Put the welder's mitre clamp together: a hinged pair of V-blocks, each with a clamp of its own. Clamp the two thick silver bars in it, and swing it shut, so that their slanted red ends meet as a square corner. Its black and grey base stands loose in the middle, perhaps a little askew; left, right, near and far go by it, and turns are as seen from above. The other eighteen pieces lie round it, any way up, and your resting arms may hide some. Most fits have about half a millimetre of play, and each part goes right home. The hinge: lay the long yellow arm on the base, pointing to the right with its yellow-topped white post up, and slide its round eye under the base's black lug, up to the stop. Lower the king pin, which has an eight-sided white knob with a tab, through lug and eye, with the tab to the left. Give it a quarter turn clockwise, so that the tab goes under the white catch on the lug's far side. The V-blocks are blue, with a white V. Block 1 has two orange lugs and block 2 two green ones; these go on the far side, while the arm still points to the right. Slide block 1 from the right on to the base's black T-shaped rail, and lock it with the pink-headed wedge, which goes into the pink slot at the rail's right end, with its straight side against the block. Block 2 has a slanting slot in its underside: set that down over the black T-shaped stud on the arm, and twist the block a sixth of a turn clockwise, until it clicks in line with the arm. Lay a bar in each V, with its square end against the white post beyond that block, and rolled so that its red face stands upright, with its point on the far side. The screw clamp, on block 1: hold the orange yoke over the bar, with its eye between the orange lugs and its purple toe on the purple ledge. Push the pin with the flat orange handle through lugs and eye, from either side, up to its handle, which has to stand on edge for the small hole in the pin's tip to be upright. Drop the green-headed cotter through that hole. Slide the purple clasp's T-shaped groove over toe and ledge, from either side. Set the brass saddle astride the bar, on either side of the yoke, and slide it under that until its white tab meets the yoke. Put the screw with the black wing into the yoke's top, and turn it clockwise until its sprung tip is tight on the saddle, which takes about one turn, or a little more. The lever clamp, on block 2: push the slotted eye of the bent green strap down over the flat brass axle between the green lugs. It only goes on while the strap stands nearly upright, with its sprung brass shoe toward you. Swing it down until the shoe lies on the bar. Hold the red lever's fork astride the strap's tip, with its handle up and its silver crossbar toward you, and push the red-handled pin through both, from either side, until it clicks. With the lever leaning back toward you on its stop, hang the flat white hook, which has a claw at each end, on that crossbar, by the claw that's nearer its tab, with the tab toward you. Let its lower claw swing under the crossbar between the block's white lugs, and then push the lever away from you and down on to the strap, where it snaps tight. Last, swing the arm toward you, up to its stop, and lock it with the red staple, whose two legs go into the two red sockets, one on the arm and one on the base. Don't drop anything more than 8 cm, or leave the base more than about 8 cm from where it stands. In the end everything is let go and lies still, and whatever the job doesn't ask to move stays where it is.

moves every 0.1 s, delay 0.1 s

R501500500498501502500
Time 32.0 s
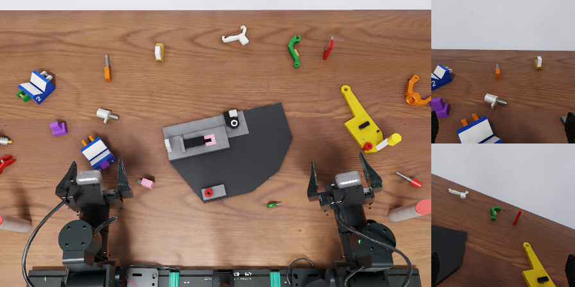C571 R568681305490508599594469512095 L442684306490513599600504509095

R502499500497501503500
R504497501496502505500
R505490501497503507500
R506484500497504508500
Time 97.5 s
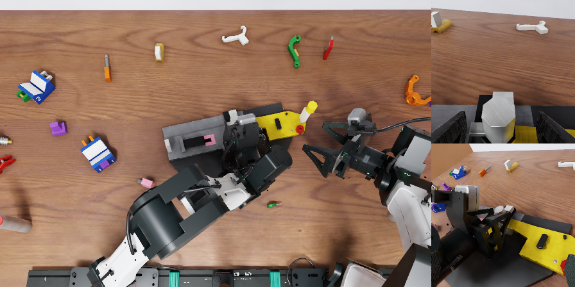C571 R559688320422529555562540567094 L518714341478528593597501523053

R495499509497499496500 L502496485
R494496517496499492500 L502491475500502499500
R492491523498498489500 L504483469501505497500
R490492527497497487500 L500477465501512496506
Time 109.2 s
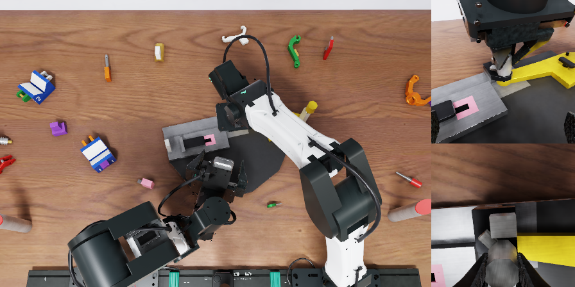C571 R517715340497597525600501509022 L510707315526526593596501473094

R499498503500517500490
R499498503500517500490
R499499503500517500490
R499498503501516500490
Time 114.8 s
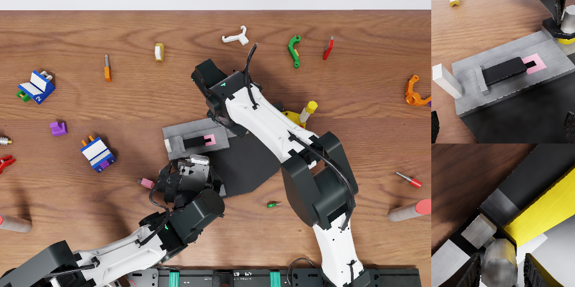C571 R517716339513597519583500444034 L487707311497554584598517493094

R499496505 L482480519493488493500
R500496505 L482482517492489492500
R501498503 L475484515488488494500
R501498503 L480483515492490494500
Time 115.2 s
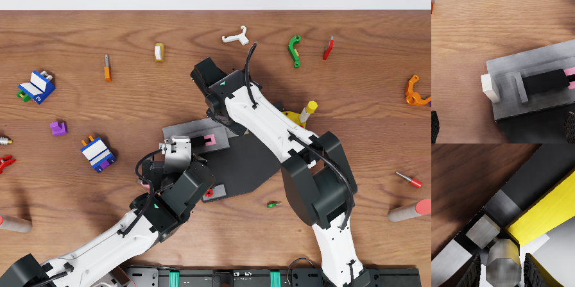C571 R516716340513597520582501443034 L476703315485565574598516506094

R500491500 L480482515493489492495
R499484498501499499500 L473485512489488492495
R499485500 L478486512492490493500
R496477498506497500500 L479487511492489491500
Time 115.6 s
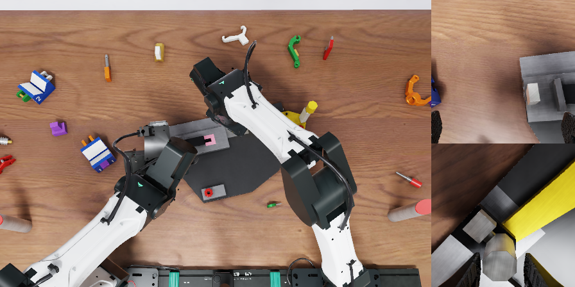C571 R516714339514597518583499444034 L467700318479574564598513518090

R495469494509496499500 L472491508489488491500
R494464487514494497500 L464493507487484490495
R495460483520493496500 L464497506487484489495
R498461481524494496515 L466504502487484488500
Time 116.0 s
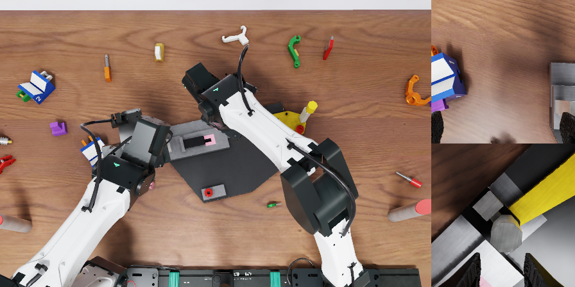C571 R512710335514595528586502450034 L455698318475583549594509532086

R504463478526495495515 L466508500487484487500
R509466476526496495523 L467513497488484487500
R513466475527497495517 L468517495488483486500
R514472484520500496508 L481512497492489490500
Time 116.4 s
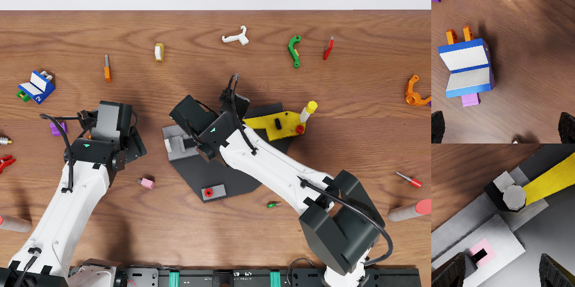C571 R509702327511585552591512460064 L442703316477592531587505549086

R517473483520501497518 L486512497494491491500
R517474481523501499518 L487512497495492492500
R517478482518501498509 L487511497495492494500
R517477484518501499513 L490511496495494495500
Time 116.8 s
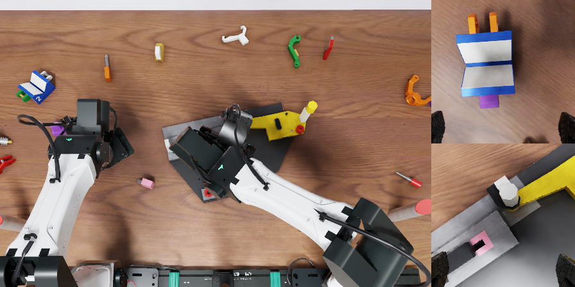C571 R510698320510574566592518466082 L437706314481595524582502557086

R518479488517502501513 L493510496496495496500
R520482484516502500506 L492510495496495496500
R516484490512502500500 L494509496496496497500
R515486492511502500500 L496508496496497498500
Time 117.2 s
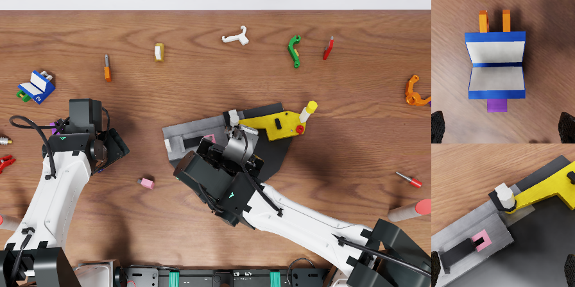C571 R512694315509565576592523470094 L435707314483596522580501560086

R515487493510502500500 L497508497496498498500
R515488492509502500500 L497507497497498498500
R514487493509502501500 L497506497497498498500
R514488493509502502500 L497506497497498499500
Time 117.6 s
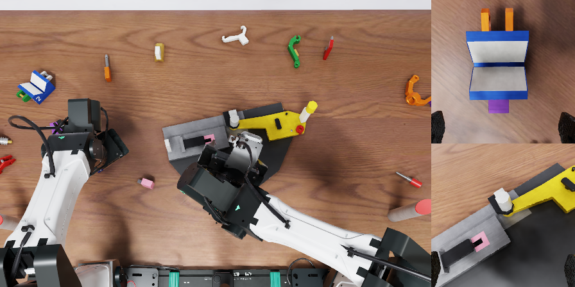C571 R514693313508560580592526471094 L435708314483596522580500560086

R514489492509502502500 L497506497497498499500
R514490493508502501500 L497505497497498499500
R512491496506502501500 L497505497497498499500
R511492498505502500500 L497505497497498499500
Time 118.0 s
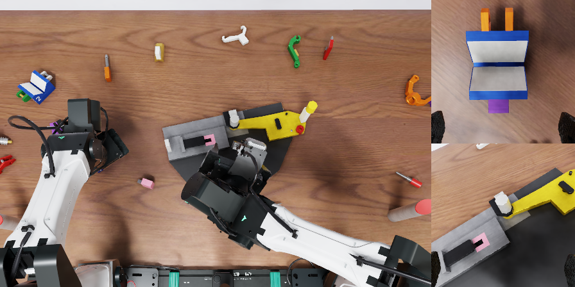C571 R515692311507556583592528473094 L435708314483596522580500560086

R510492499504502500500 L497505497497498499500
R509493499504502500500 L497505497497498499500
R509493499504502501500 L498504498498498499500
R509493498503502501500 L499503499
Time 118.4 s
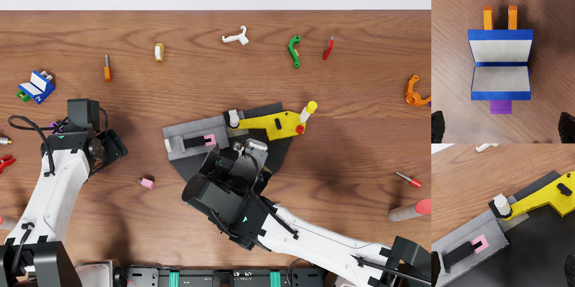C571 R516692312508555583592528473094 L435709313483597520579501561086

R509494498503502501500
R508494498503502501500
R509493498503501500500
R509493499503501500500
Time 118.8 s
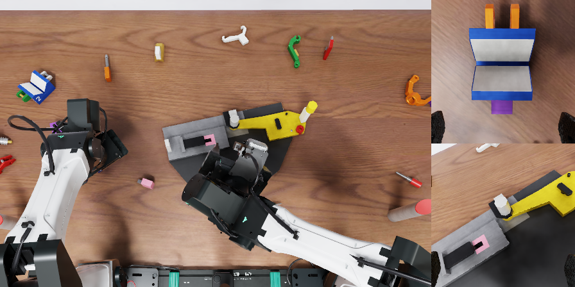C571 R515692312508555583592529473094 L435709313484597520579501561086

R509494499503501500500
R509494499503502500500
R509494498503502500500
R509494499503502500500
R509494499503501500500
R509494499503501500500
R509494499503501500500
R509494499503501500500
R509494499503501500500
R509494499503501500500
R509494499503501500500
R509494499503501500500
R507494499
R505496500
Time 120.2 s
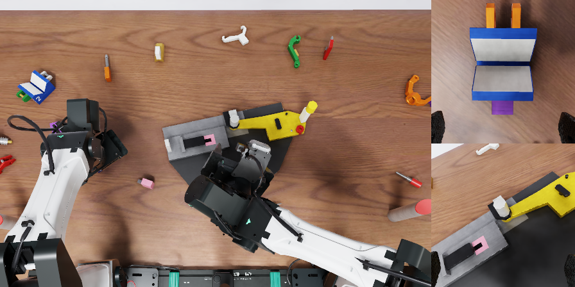C571 R517690311507553584591531472094 L435709313484597519579501561086

R503499500
hold
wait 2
L499504501
L498508503
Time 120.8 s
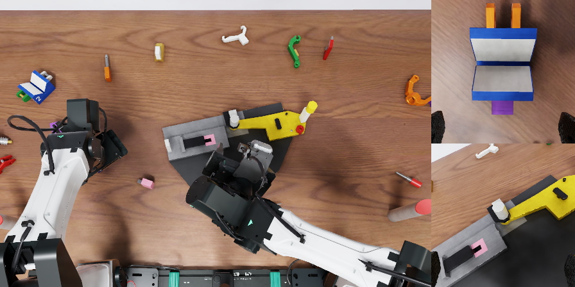C571 R518690311508553584591530472094 L435709313484597519579501562086

L497512503
L497514502
L498515501
L499514501
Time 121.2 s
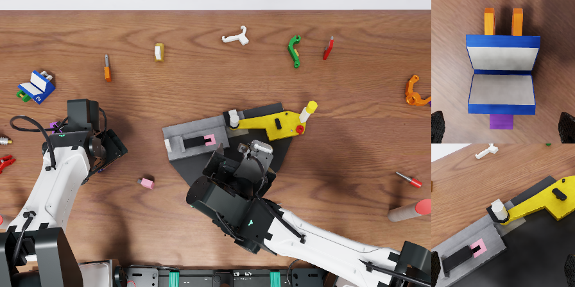C571 R518690311508553585591530473094 L434713315484597520578500563086

L499510500
L499508500
L499508501
L499509501
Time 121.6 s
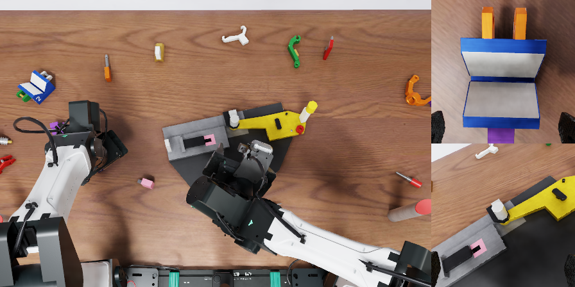C571 R518690311508553585591530473094 L433716315484597520578500563086

L500508499
L500507499
L499507500
L499506500
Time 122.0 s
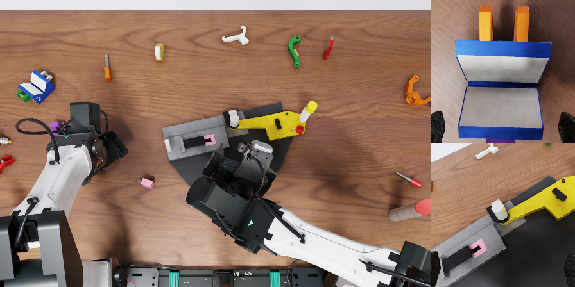C571 R518690311508553585591530473094 L433719316484597520577500563086

L500504499
L501502499499503501500
L501502500499503501500
hold
hold
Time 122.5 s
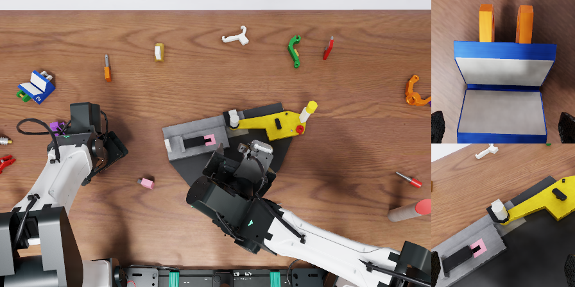C571 R518690311508553585591530473094 L433720315484597519577501563086

hold
hold
L500500500500502501460
L500500500500502501460
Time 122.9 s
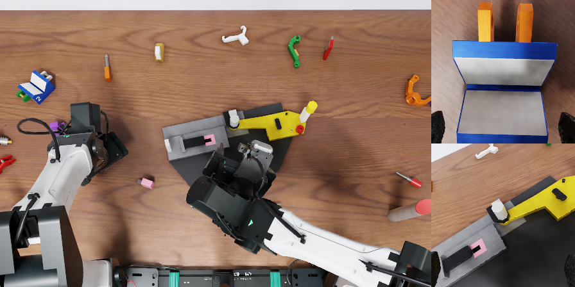C571 R518690311508553585591530473094 L433720315484597519578501562064

L500500500500501500460
L500500500500501500460
L500500500500501500460
L500500500500501500460
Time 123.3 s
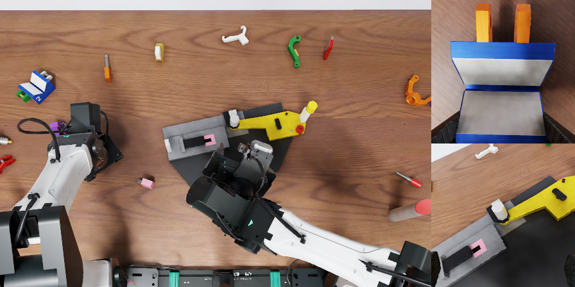C571 R518690311508553585591530473094 L433720315484597519579501562056

R499493504501502502500 L500492500
R498485507501503504500 L500485500
R496472512503505508500 L501471501
R493459517504506512500 L501458504
R494442520506508516500 L515447516506503501490
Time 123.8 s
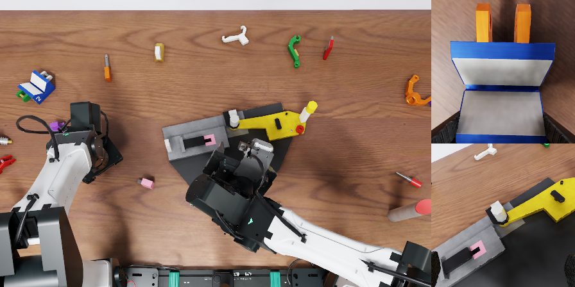C571 R518686313509552585590532471094 L433718310485598509579506561056

R497432521507509518500 L528437531511505501490
R499433517507508518500 L537440534512506501490
R502439512507507516500 L538449529511505501490
R504446508506506514500 L535456522509503501490
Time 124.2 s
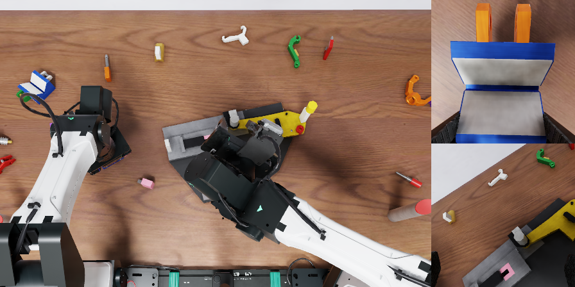C571 R518667318509548587582546467094 L444705316487598513585504553056

R503461506504504510500 L523465517508500501490
R505460503504504510500 L524469517508500501490
R508458499504503509500 L529471515507501501490
R510449497505503510500 L538470515506503501490
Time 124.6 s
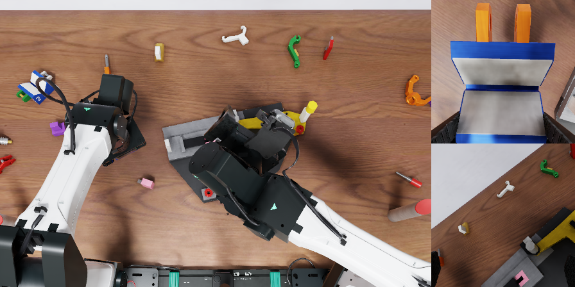C571 R519658318508547588579551466094 L453699318488598515587504549056

R508457499505503509500 L527474515506501500490
R510460495505502508500 L527477514507501500490
R513463490503501505500 L532479512506501501490
R515457485504500505500 L542479511505503501490
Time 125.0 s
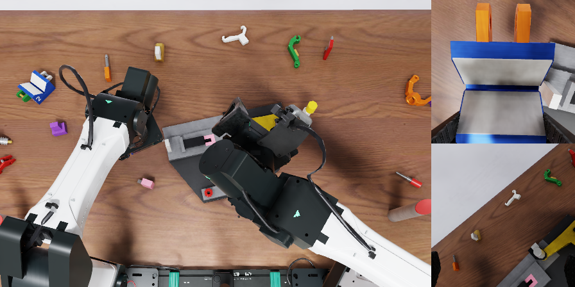C571 R523647315508545589576555466094 L463696320489598516590503543056

R509461490504500507500 L531481512506501500490
R510466484504498505500 L529483511507501500490
R512472478503496501500 L533485509506501500490
R515470472503494500500 L542486509506503500490
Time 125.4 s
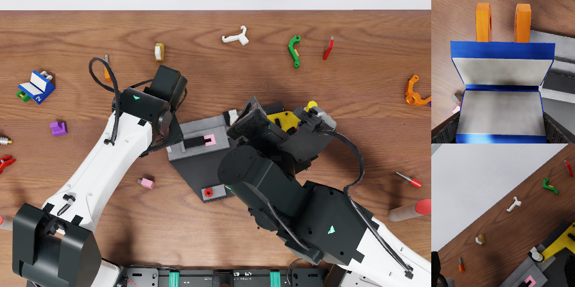C571 R528638310505542590576557469094 L474695321489598517593503538056

R511472481504496502500 L531487508506501500490
R513477480504494500500 L530489507506501500490
R514487475503491494500 L533491507506501500490
R518491469502489491500 L542494506506503499490
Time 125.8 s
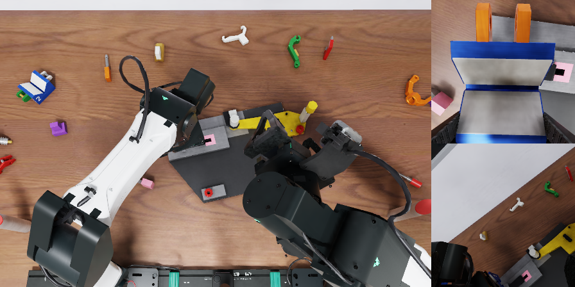C571 R533631301498539592578558477094 L485697321490598517595504532056

R513496479501492493500 L531492506506501499490
R509505484502492492500 L531494506507501499490
R506516483501490488500 L535495507508501498490
R508520479501488486500 L543499505508503498490
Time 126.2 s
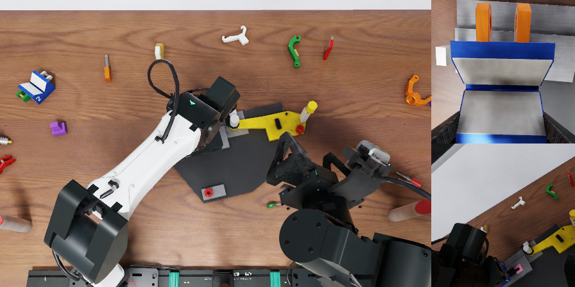C571 R539631293491537592583554487094 L495700319490598517596505527056

R508524479503486487500 L544504502507503498490
R506531481504485487500 L541507502507502498490
R503529485504487488500 L533503504507501498490
R498531488504489490500 L521499508507499498490
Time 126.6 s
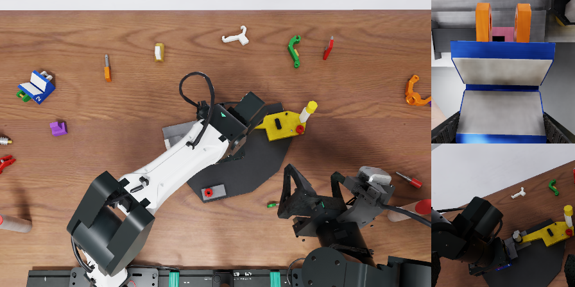C571 R543640286479535591589546502094 L507708316492598518598504520056

R494535490504489492500 L511496512507498498490
R493541490504489491500 L506497514507498498490
R496528493503492493500 L504496511506498499490
R493527493503493494500 L501495508504498501490
